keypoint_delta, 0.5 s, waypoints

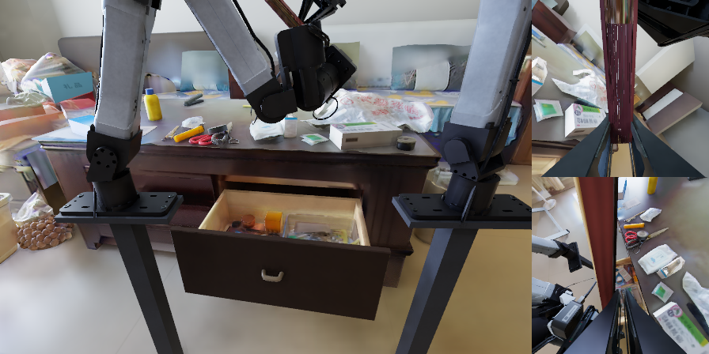R 81 -34 676, -66 73 16, 41 17 90, 9. L 148 57 615, 44 -11 89, 56 -74 -37, 21. Camera 801, -1 45 89, 100 3 0

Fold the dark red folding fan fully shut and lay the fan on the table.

R562463497501496534512492539 L494496511489514508500496498
